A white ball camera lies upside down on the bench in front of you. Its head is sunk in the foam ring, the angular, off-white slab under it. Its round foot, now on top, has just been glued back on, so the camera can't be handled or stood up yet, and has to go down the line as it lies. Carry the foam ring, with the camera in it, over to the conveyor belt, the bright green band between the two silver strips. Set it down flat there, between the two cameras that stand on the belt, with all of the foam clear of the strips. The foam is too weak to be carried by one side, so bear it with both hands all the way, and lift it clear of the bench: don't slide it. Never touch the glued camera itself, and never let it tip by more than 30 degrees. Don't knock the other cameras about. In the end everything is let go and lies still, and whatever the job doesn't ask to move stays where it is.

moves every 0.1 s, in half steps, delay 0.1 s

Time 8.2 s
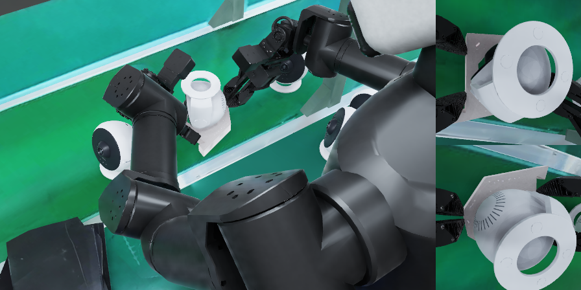C551 R506735472447585500443464574003e602660413 L484736449532587538576501435057e487656346

R453506480499492506500 L523496539505504495500
R459506471497492505500 L529496530505504495500
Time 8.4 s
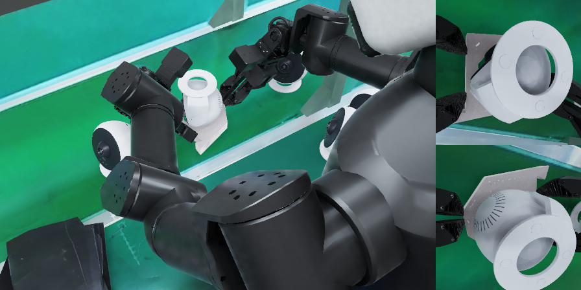C551 R505737474446584501443463573003e598658415 L483738450532587538576500435057e488653349

R464504466497492505500e487488506 L531494527507504495500
R466500465497492505500e493492505 L536490525507506495500
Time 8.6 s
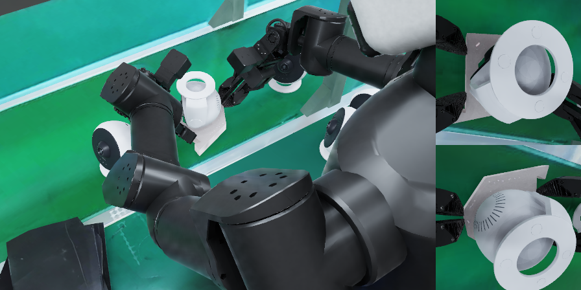C551 R504738474446584501443463574003e597657415 L482739450531587537576500436057e489653351

R470500466497492505500 L538486526507506495500e498488510
R470496466495492505500 L537480528507506495500e496490507
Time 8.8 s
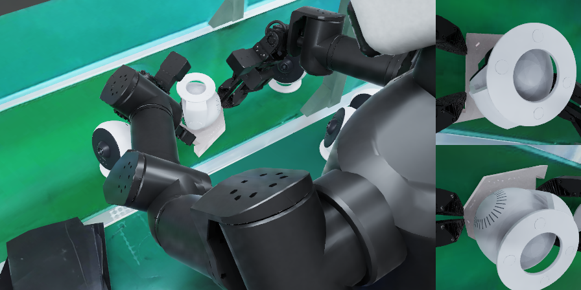C551 R504739474446584501443463573003e597656416 L483740450531587538577500436057e488652351

R471496464495492505500 L536480525507508495500
R471496464497492505500 L538480524507506495500
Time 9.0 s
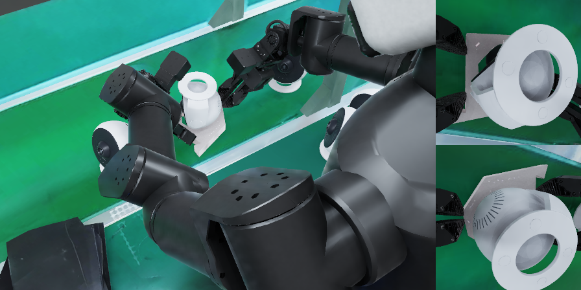C551 R504739474446584501443463573003e597655416 L482740451531587537576500435057e488651351

R469496461497492505500 L538480524507506495500
R469496461497492505500 L538480524507506495500
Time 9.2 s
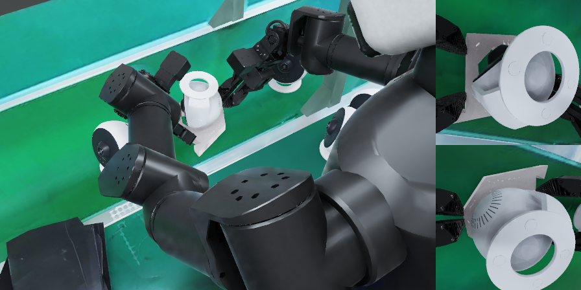C551 R504739474446584501443463573003e597655416 L482740451531587537577500436057e488651351

R471496462495492505500 L538480524507506495500
R471496462495492505500 L538480524507506495500
